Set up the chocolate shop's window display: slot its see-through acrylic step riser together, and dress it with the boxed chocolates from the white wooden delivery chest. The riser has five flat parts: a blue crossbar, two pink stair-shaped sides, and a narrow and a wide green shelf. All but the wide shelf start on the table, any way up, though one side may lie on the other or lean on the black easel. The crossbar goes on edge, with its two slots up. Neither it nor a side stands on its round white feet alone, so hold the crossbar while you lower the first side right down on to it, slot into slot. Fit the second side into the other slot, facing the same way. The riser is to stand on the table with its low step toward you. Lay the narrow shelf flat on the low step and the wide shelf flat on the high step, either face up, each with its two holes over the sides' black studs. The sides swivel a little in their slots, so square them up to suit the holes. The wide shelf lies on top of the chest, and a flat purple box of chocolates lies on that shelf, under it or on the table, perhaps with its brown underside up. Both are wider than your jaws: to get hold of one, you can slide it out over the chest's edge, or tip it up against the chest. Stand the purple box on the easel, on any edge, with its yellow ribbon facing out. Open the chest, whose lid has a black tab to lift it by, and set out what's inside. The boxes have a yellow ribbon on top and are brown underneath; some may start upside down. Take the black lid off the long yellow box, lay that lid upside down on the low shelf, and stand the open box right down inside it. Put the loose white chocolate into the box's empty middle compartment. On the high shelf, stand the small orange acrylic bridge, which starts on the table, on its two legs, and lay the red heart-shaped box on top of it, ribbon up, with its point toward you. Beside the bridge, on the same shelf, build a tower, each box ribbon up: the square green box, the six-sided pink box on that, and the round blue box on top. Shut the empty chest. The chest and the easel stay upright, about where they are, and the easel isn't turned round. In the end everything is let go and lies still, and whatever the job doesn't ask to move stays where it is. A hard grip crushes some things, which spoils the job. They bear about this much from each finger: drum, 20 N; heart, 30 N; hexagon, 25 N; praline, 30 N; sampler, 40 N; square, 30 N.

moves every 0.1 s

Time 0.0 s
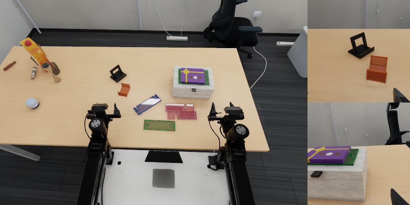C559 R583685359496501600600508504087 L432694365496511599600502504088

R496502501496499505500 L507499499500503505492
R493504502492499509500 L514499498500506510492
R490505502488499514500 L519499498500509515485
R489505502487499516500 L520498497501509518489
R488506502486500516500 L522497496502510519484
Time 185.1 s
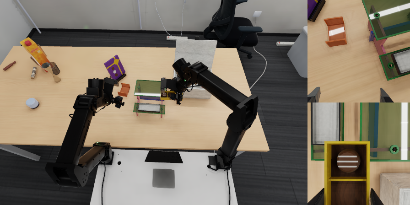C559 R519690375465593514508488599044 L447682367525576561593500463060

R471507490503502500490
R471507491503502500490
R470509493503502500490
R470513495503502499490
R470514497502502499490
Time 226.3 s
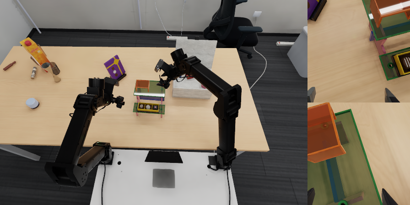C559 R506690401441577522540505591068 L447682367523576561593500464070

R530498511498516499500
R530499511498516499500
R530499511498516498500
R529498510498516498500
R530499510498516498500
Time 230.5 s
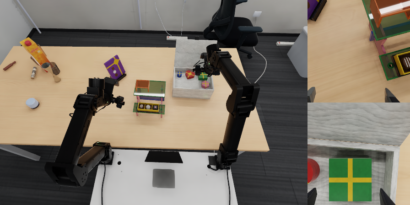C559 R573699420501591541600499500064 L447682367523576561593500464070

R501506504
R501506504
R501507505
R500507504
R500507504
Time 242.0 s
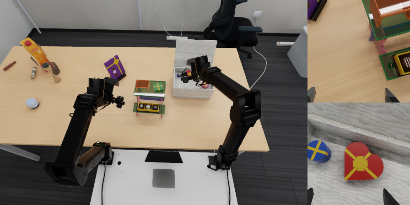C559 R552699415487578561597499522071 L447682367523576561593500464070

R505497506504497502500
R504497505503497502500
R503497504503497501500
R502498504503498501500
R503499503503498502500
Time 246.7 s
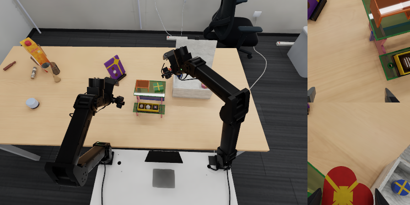C559 R516682411465575556584500554053 L447682367523576561593500464070

R471499489500494500500
R471499489500495499500
R471499489500495499500
R471499488500494499500
R472500489500494500500
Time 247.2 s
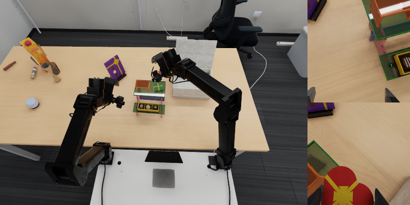C559 R501681406459575552578500562053 L447682367523576561593500464070

R472501489500494500500
R471502488500494500500
R471503488500494500500
R481502492500496499500
R485502494500497499500
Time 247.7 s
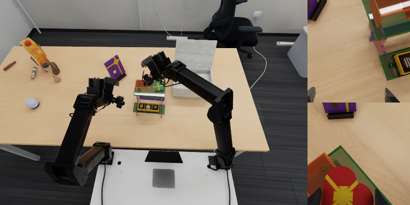C559 R489683401454575548572500569053 L447682367523576561593500464070

R486502495500497500500
R485503494
R487502494500497500500
R492499497
R494499498
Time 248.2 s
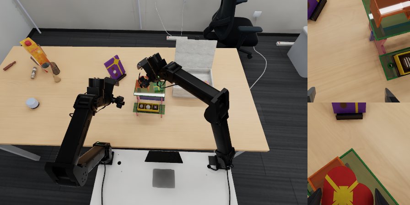C559 R484684399452575546570500572053 L447682367523576561593500464070

R493500498500499500500
R491501497500498500500
R492501497
R493501497500498499500
R494500497
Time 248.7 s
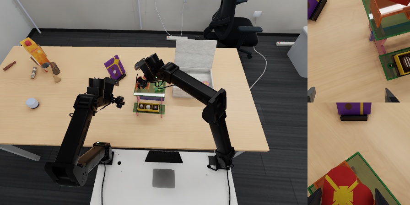C559 R480684398451575545568500573053 L447682367523576561593500464070

R497500498
hold
hold
hold
R500501499
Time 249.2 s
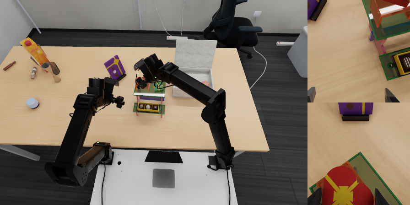C559 R480684398451575545568500574053 L447682367523576561593500464070

R500503499
R500504499500499501500
R499502500
R499501500
R499501501
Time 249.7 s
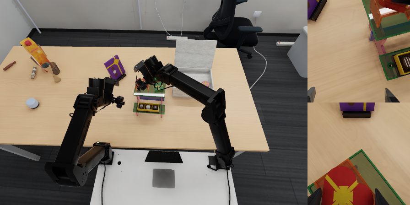C559 R479687398451575544567500574053 L447682367523576561593500464070

hold
R501503500
R501506499
R501505499
R500500500
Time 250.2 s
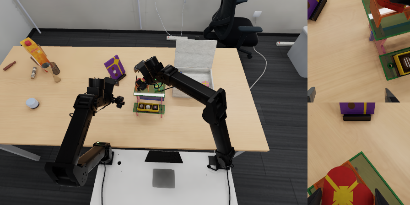C559 R479687398450574545567500574053 L447682367523576561593500464070

R500500500500500500500
hold
hold
hold
hold
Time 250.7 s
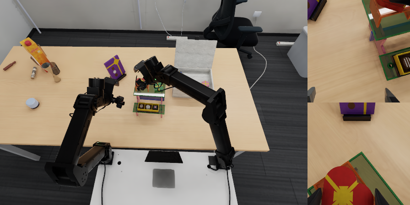C559 R479687398450574545567500574053 L447682367523576561593500464070

R501501500500500500514
R501501500500500500511
R502497498500500500506
R504493497
R513483491500501500500
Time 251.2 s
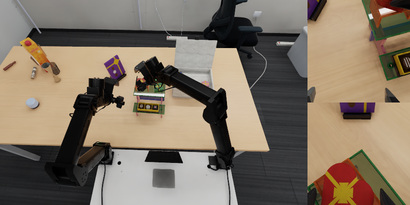C559 R480687397450574545567500574064 L447682367523576561593500464070

R522476486500503500500
R530481491498510501500
R533490498497516501500
R535503504496521500500
R535507505495522500500
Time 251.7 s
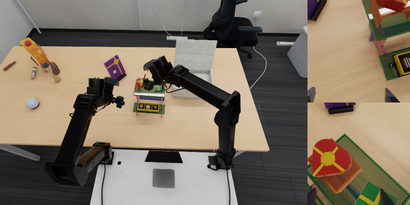C559 R494682394459576551579503561064 L447682367523576561593500464070

R534506507495523501495
R535505507496524501495
R535505506496524501500
R535506506496524500500
R536506506496524501500
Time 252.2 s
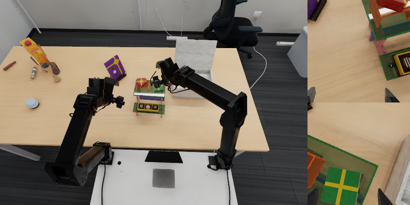C559 R509685396477579557595507529060 L447682367523576561593500464070

R536507506496524500500
R536506506495524500495
R537506505496524500495
R537506505496524500500
R536506505496524500500
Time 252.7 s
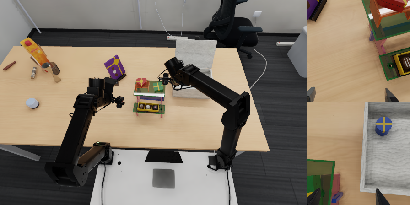C559 R525688398497583556599508494055 L447682367523576561593500464070

R536506504496524500500
R536507505496524500500
R536508505496524500500
R537508504496524499500
R537507504496523499495
